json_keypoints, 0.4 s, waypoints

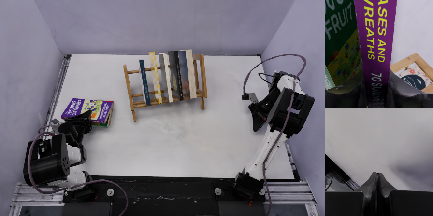R 274 -422 39, -30 44 -85, 47 -70 -53, 0. L 334 341 75, 94 13 -30, 31 -4 95, 19. Camera -157 14 953, 51 -1 -86, -1 -100 0
{"right": {"points": [309.4, -475.1, 141.1, 269.0, -415.2, 44.7, 278.4, -429.3, 34.1]}, "left": {"points": [220.5, 325.6, 111.7, 339.9, 340.4, 93.8, 327.8, 342.1, 56.9]}}

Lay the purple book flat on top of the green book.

{"right": {"points": [310.1, -475.3, 141.4, 269.6, -415.5, 45.1, 279.0, -429.7, 34.4]}, "left": {"points": [230.8, 324.9, 130.8, 350.0, 341.8, 100.6, 318.6, 344.9, 45.3]}}
